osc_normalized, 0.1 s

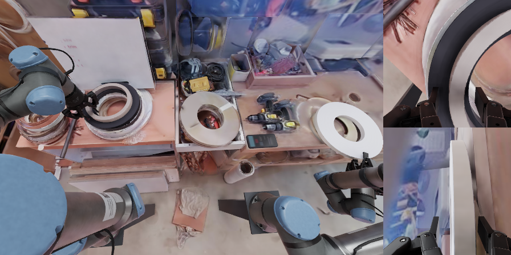R 220 -926 44, 88 -47 0, 0 0 -100, 48. L 449 416 191, 0 0 -100, 73 -68 0, 45. Camera 72 1 808, 42 -5 -91, -6 -100 3

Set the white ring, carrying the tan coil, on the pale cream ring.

[0.037, 0.017, -0.002, -0.001, 0.000, 0.008, -0.09, 0.000, 0.000, 0.000, 0.000, 0.000, 0.000, -0.03]
